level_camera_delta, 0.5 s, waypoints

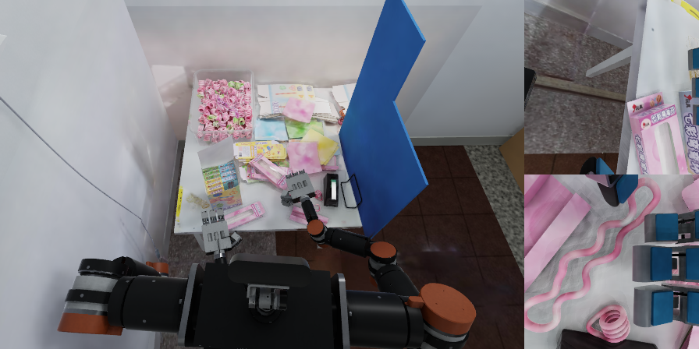R 165 1270 622, 19 98 -8, -34 -1 -94, 7, tips -100 -69 134, -91 -100 128, -54 -95 103, -31 -112 102. L -138 1253 430, -4 100 8, -70 -9 71, 105, tips -102 47 144, -135 172 142, -106 187 141, -74 198 139. Camera 1311, 1 86 50, 100 -2 0

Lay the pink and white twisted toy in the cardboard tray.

R509498477500500500499t500500500i499499501m500500500r500500500 L498510494497502498520t499496501i491513496m492514496r492514497
